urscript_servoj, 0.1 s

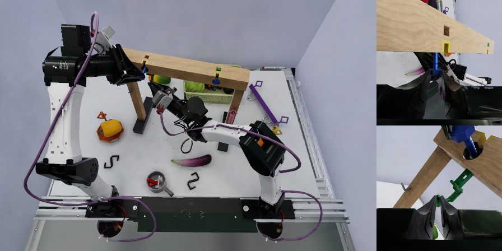R joints 50 113 74 60 -8 -39, 375 149 312, 48 80 36, 50 -59 63, 9. L joints -3 92 124 -72 39 -29, 328 172 406, 57 -65 -51, -14 -68 72, 21. Camera -172 21 944, 51 -1 -86, 0 -100 1
servoj([0.8785, 1.9733, 1.2949, 1.0535, -0.1407, -0.6848]) # right
rq_move(231) # right
servoj([-0.0526, 1.6067, 2.1677, -1.2650, 0.6779, -0.5043]) # left
rq_move(196) # left

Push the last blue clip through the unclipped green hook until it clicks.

servoj([0.8794, 1.9627, 1.3111, 1.0301, -0.1376, -0.6870]) # right
rq_move(255) # right
rq_move(255) # left
